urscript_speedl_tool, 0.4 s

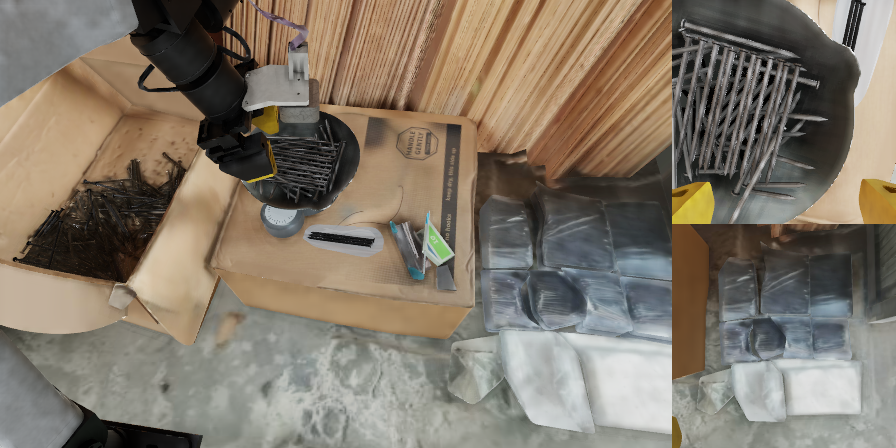R 379 244 157, 4 89 46, 99 1 -11, 94. L -110 391 323, 33 94 2, 4 1 -100, 61. Camera 735, -6 88 47, 100 6 0

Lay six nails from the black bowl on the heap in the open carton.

speedl(in_tool([0.000, 0.000, 0.000, 0.00, 0.00, 0.00]), a=5) # right
rq_move(0) # right
speedl(in_tool([0.007, -0.014, 0.031, -0.04, -0.02, 0.26]), a=5) # left
rq_move(90) # left
